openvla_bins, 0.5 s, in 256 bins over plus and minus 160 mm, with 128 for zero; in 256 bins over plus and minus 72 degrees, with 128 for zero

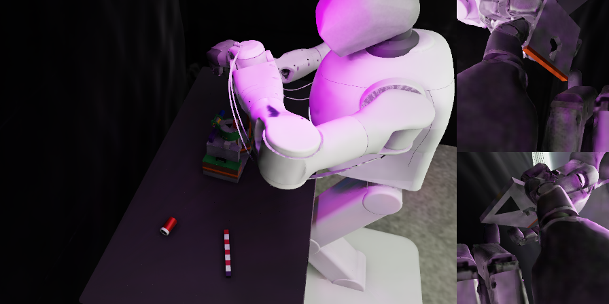R 2 -256 1175, -45 57 -69, 86 49 -15, 46, tips -53 -66 202, -51 -124 201, -28 -77 98, -6 -78 91, 12 -85 82. L 0 -266 1128, -2 26 97, -84 -53 13, 62, tips -55 62 199, -54 136 199, -26 79 99, -6 81 93, 13 87 83. Camera 994, 0 -69 -72

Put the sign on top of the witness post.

128 128 128 128 128 128 107 128 128 128 128 128 128 128 128 128 128 128 128 128 128 128 128 129 130 128 128 128 10 130 133 128 130 123 128 128 128 128 128 128 128 128 128 128
